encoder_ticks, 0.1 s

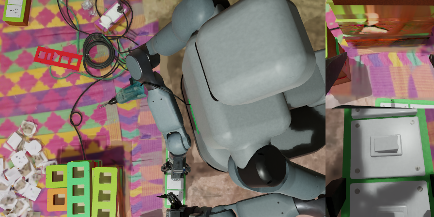R joints -30 86 -78 79 57 -32 27, 182 235 41, 15 48 -87, 95 -30 0, 90. L joints 118 -62 -50 -115 -23 9 19, 300 329 229, 78 -23 -59, -29 -96 -1, 101. Camera 213 117 1421, -4 -16 -99, -96 27 0
1705,3025,1162,2947,2694,1686,2353,90,3387,1346,1483,742,1792,2150,2260,101

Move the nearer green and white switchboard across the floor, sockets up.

1717,3037,1143,2933,2707,1710,2351,49,3387,1346,1483,742,1792,2150,2260,101
